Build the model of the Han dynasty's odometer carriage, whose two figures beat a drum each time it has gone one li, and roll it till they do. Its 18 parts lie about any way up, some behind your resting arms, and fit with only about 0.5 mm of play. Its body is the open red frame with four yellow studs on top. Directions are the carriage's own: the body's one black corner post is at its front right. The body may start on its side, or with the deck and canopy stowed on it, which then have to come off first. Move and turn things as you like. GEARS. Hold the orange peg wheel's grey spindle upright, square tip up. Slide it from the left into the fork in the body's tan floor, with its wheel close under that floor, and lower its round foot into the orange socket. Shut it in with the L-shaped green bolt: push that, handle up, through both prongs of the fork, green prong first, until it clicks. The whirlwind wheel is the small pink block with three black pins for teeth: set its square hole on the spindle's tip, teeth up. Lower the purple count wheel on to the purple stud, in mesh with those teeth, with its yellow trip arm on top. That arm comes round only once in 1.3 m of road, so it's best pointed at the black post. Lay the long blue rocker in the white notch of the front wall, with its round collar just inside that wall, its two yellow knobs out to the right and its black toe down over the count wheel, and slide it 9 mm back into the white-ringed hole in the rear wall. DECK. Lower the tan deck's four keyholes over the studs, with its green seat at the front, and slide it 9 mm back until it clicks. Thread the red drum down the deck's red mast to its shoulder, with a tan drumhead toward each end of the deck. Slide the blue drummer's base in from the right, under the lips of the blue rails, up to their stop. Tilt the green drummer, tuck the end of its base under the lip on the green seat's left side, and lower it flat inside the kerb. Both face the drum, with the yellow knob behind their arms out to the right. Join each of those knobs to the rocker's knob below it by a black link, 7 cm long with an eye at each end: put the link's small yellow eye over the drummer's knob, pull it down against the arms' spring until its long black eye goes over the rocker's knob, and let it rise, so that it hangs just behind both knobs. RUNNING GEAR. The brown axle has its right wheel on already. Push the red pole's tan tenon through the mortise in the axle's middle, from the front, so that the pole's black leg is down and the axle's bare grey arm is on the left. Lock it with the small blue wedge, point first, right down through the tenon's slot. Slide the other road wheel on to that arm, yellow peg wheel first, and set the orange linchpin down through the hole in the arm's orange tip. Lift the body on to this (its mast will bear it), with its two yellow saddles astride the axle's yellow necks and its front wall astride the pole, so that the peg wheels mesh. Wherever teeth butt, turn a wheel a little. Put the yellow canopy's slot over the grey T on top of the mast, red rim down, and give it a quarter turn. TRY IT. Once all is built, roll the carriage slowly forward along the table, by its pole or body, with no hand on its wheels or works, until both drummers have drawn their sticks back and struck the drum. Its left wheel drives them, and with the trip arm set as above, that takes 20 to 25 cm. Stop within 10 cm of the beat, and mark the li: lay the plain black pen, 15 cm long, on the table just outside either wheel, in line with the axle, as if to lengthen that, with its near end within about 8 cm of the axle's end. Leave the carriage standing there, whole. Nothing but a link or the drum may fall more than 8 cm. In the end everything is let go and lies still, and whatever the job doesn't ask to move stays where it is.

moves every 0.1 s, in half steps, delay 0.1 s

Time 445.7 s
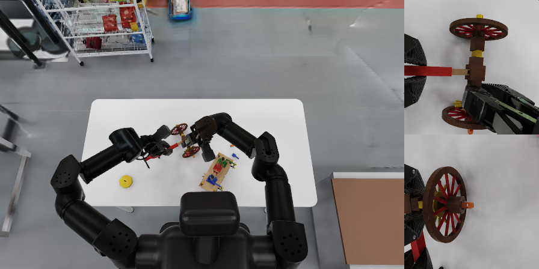C568 R473826368467594511417476450021e549733316 L453826363539588525555499417014e384726290

L501496504
L503496505
L503496505
L501496504
L501496504
L501496504
L501496504
L501498504
L501498504
L501496504
L502502509504504493490
L502506513506510487490
L505502510502502494490
R497500497 L506498502498492508490
R495500496 L505492504494496515490
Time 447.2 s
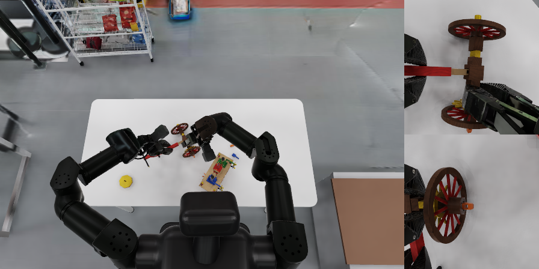C568 R473826369467594511416477450021e549733316 L453827364542587526554499416014e384726290

R495500496 L507488506491504516490
R497500497 L507490510496508507490
L509498513501510496490
L508502509505506491490
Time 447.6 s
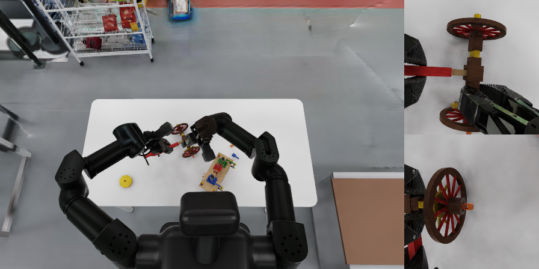C568 R473826368467594511417477450021e549733316 L453826364537591521551499414014e387725294

L509504505507502490490
R497500497 L510504503507500490490
R497500497 L510504503507498490490
R497500497 L512500503503496497490
